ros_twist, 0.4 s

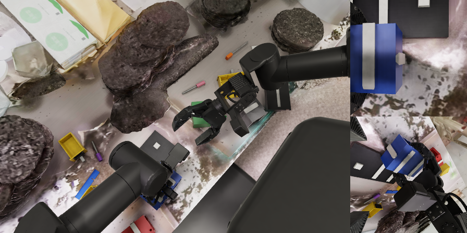R 299 -80 140, 16 85 -50, 64 29 71, 108. L 252 63 24, -1 -1 -100, -99 -10 1, 88. Camera 178 68 946, 22 -23 -95, -72 -69 0

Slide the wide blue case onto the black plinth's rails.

right_twist: {linear: {x: -0.001, y: -0.002, z: -0.062}, angular: {x: 0.01, y: 0.03, z: 0.00}}
right_gripper: {position: 0.108}
left_twist: {linear: {x: 0.004, y: 0.003, z: -0.005}, angular: {x: 0.01, y: -0.01, z: 0.00}}
left_gripper: {position: 0.047}
